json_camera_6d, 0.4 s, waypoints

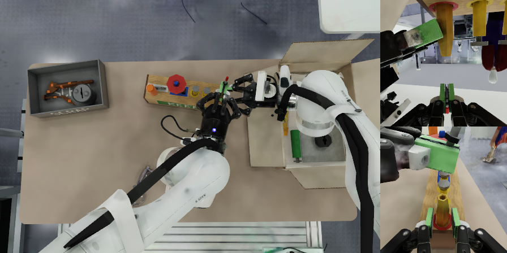R 111 -104 810, -94 -6 33, 11 -99 12, 31. L 99 -116 720, 26 -92 28, -97 -26 2, 7. Camera 904, -1 -11 -99
{"right": {"position": [0.111, -0.104, 0.810], "rotation": [-0.314, -0.152, -0.937, 0.108, -0.986, 0.124], "gripper": 0.031}, "left": {"position": [0.099, -0.116, 0.720], "rotation": [-0.055, 0.278, 0.959, -0.965, -0.261, 0.021], "gripper": 0.007}}

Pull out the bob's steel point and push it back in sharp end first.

{"right": {"position": [0.119, -0.105, 0.798], "rotation": [-0.313, -0.154, -0.937, 0.110, -0.986, 0.125], "gripper": 0.031}, "left": {"position": [0.099, -0.116, 0.720], "rotation": [-0.055, 0.279, 0.959, -0.965, -0.262, 0.020], "gripper": 0.000}}
